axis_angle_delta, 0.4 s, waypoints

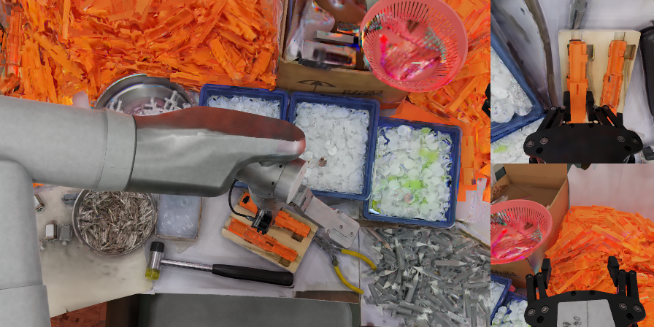R 462 -339 243, 93 22 -28, 24 -97 2, 70. L 305 -18 44, -3 -8 -100, -92 40 0, 18. Camera 118 14 1062, 25 2 -97, 7 -100 0

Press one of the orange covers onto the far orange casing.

left position: 0.0 0.0 -0.6; rotation: -0.81 0.56 -0.16 0.2; gripper: 1.1
